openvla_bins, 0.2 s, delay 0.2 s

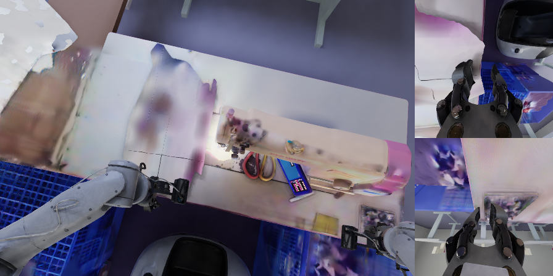R 540 323 869, 16 27 95, 18 -96 24, 21. L -151 188 846, 22 32 92, -12 95 -30, 37. Camera 916, 5 -24 -97

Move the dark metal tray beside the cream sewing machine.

128 129 130 128 128 128 44 128 129 130 128 128 128 76
